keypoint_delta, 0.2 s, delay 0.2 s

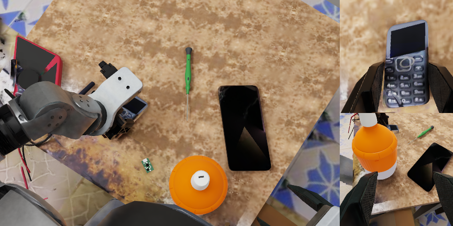R 153 610 38, -64 43 64, 71 2 70, 60. L -86 740 213, 30 92 27, 69 -1 -72, 45. Camera 754, 0 96 28, 100 0 0

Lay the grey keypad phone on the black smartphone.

R500500500503500503497500497 L499488499464503533525501468
